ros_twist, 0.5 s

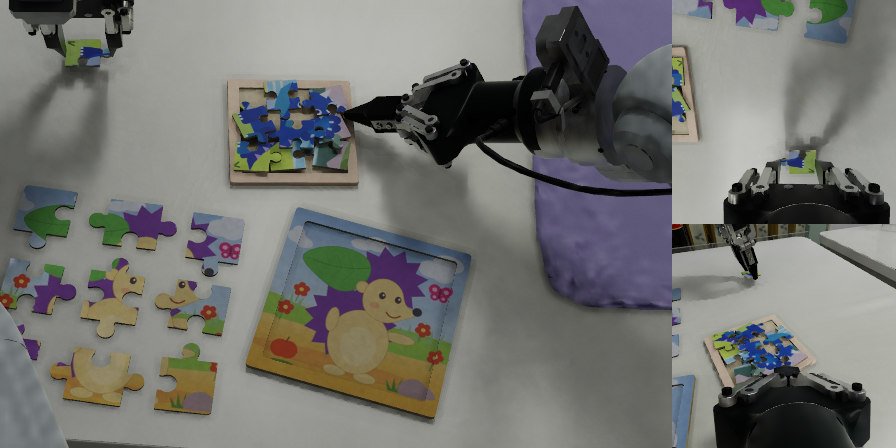R 627 48 13, 39 73 -57, 88 -47 0, 0. L 685 272 25, 23 -4 -97, 0 100 -4, 38. Camera 6 195 851, 52 -13 -85, -7 -99 11

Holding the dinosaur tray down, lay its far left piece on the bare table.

right_twist: {linear: {x: 0.000, y: 0.000, z: 0.000}, angular: {x: 0.00, y: 0.00, z: 0.00}}
right_gripper: {position: 0.000}
left_twist: {linear: {x: 0.005, y: 0.011, z: -0.020}, angular: {x: -0.01, y: 0.00, z: 0.01}}
left_gripper: {position: 0.033}
